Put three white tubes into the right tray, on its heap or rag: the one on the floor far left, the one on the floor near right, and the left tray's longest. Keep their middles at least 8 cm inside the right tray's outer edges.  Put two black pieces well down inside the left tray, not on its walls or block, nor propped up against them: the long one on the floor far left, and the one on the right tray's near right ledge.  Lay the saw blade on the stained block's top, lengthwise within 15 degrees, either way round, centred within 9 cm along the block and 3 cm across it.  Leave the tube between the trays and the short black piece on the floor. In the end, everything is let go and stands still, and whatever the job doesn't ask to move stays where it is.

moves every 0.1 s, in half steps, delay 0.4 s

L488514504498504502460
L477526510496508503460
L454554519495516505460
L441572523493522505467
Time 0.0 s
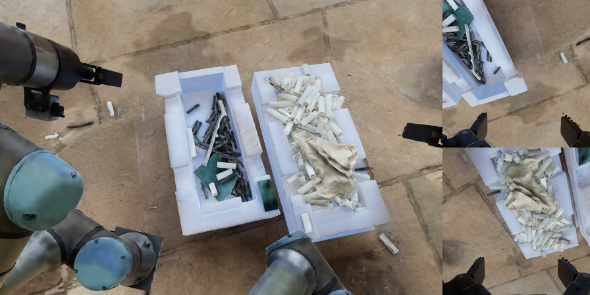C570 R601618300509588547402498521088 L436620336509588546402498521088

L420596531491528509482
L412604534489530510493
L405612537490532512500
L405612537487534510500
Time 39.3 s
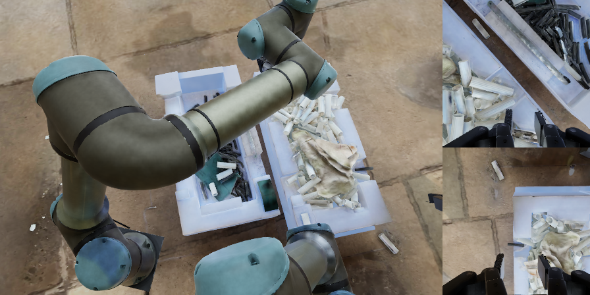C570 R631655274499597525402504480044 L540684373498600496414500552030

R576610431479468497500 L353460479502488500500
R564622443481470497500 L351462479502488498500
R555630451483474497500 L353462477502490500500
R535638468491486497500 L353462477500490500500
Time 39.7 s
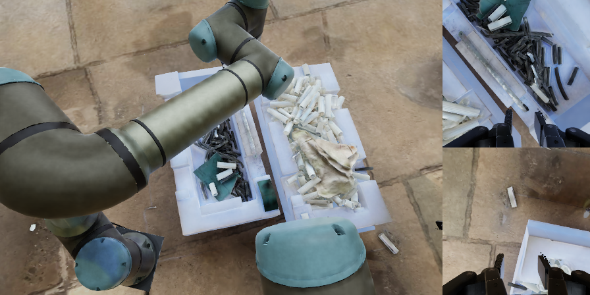C570 R647674260499599512409503460044 L513677369498600497411500546030

R527644476496494499500 L353462477500490500500
R510648488 L351462477500488498500
R503650495 L351464477502490500500
R498648500 L353464477502490500500
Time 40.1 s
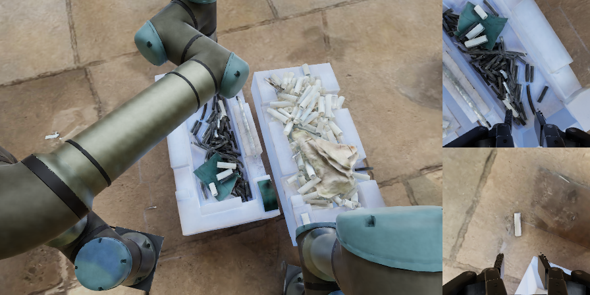C570 R658697250500600500417500444044 L485670365499600498408500539030

R498648500 L353464477502490500500
R498632500 L353462477500488500500
R498616500 L353464477500488500500
R498580500 L369468480500490500500
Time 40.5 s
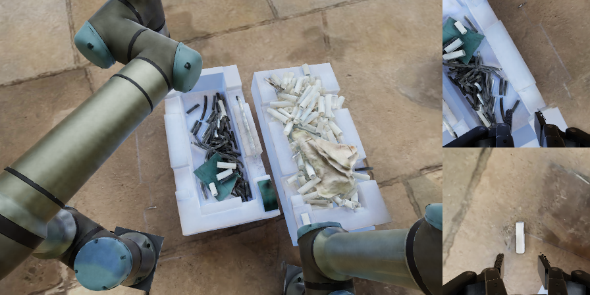C570 R661724248500600500418500443044 L458664362499600498406500533030

R498556500 L386470482502492500500
R498524500 L421478488
R498512500 L444484491502496500500
L475492496
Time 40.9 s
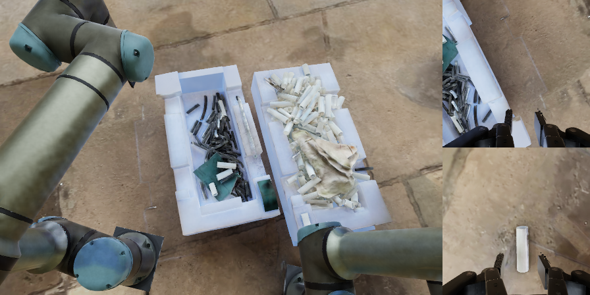C570 R661747248500600500418500443044 L431658358499600498403500526030

L489494496
L500496498
hold
hold
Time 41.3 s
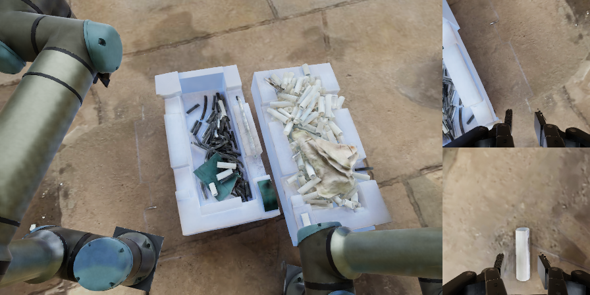C570 R661752248500600500418500443044 L417654356500600499403500523030

hold
R496518499
R492536499500498500500
R492546499
R494542499
R498532498
R500522500
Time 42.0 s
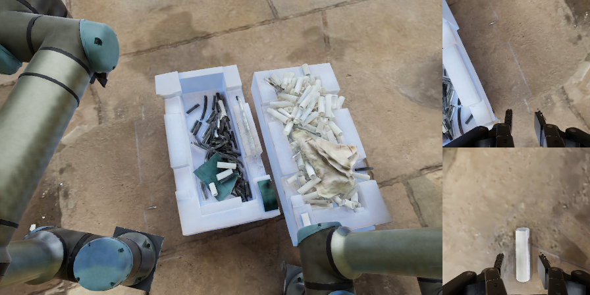C570 R660754248500600499418500443044 L416654356500600499403500523030

R502512500
R502506500
R502502500500498500460
R502500500500498500460
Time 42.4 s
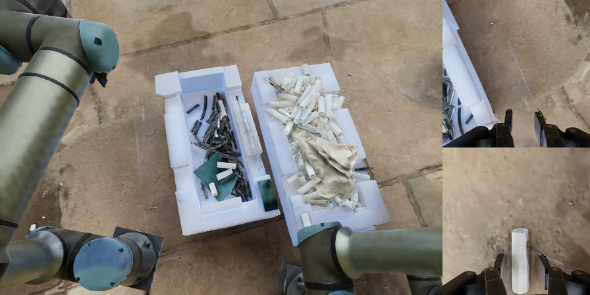C570 R659761248500600499419500442044 L416654356500600499403500523030

R502500500500498500460
R500500500500500500475
R500500500500500500481
R500500500500500500481
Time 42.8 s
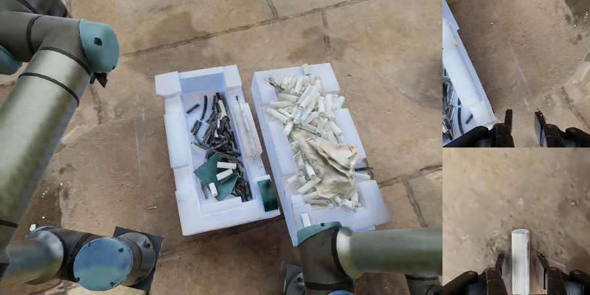C570 R659762248500600499419500442033 L416654356500600499403500523030

R500486500500500500481
R500472500
R502450500
R502440500
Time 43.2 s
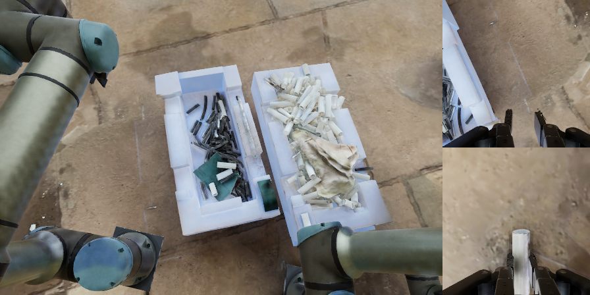C570 R659762248500600499419500441019 L416654356500600499403500523030

R502444500
R502458500
R502480500
R500490500
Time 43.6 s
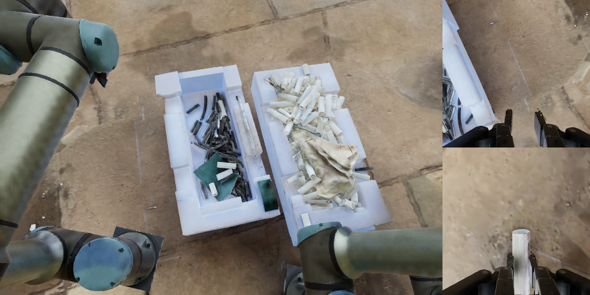C570 R659756248500600499419500441019 L416654356500600499403500523030

hold
hold
hold
hold
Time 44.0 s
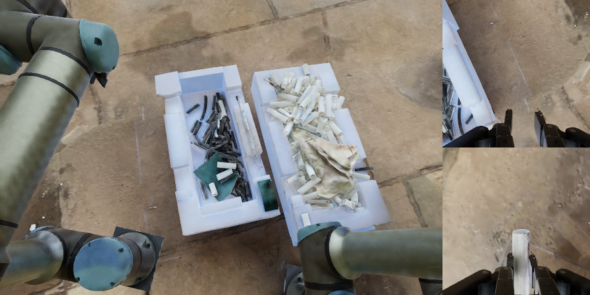C570 R659750248500600499419500441019 L416654356500600499403500523030

R502482500
R500466500
R502428500
R502404500
R504372499
R502360500
R502350502
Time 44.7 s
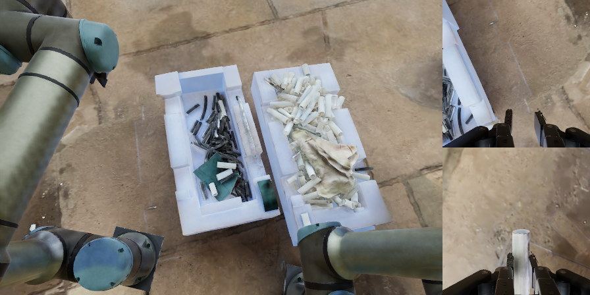C570 R659745248500600499419499441019 L416654356500600499403500523030

R500350502500502500490
R480358515500508500490
R460364529500510500490
R426400556500512498490
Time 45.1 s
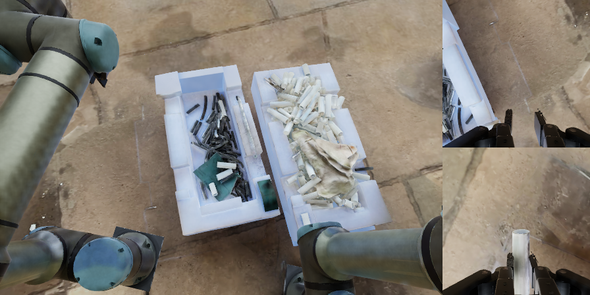C570 R659723248500600499419499441019 L416654356500600499403500523030

R404430572500510498490
R384470585500510500490
R382486585500510500490
R380500588500510500490
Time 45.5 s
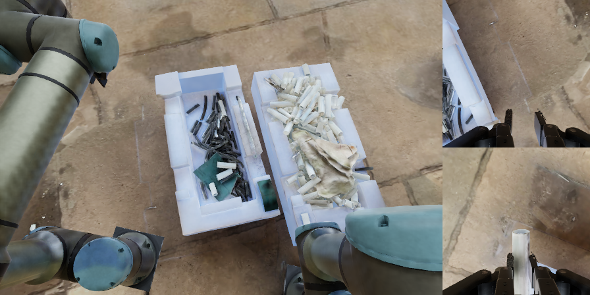C570 R654697252500600499416499445019 L416654356500600499403500523030

R378500590502510500490
R380500588500508500490
R378498588500508500490
R380498588500508500490
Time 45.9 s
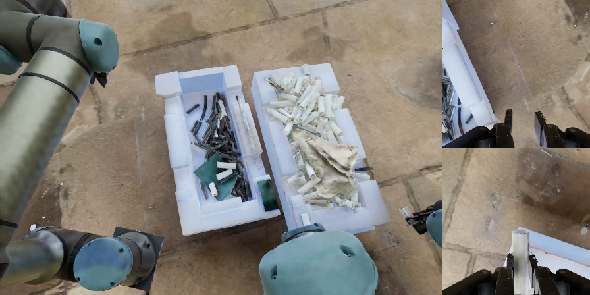C570 R634691267500600499413500451019 L416654356500600499403500523030

R380498590500510500490
R382504589500510500490
R382508587500510500490
R411538567500506500490
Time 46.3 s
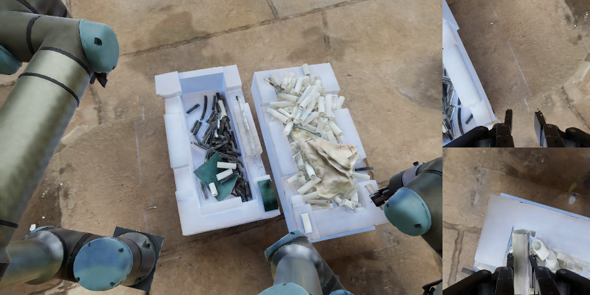C570 R611691283500600499410500456019 L416654356500600499403500523030

R438562546500504500490
R473568520
R487550508
R500532500
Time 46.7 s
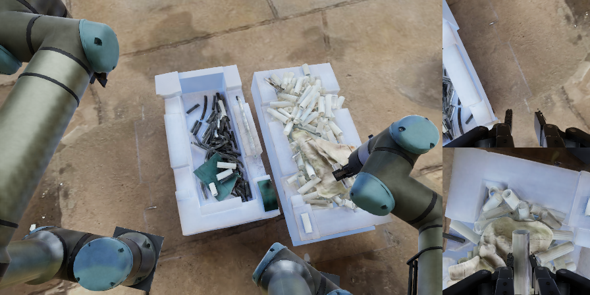C570 R590692299500600499408500461019 L416654356500600499403500523030

R500522500
R500512500500500500514
R500506500500500500511
R500502500500500500511
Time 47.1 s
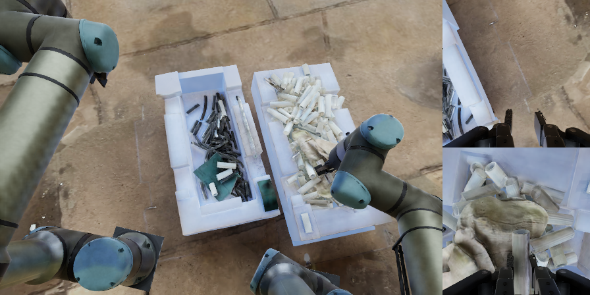C570 R584702303500600499407500462019 L416654356500600499403500523030

hold
hold
hold
hold
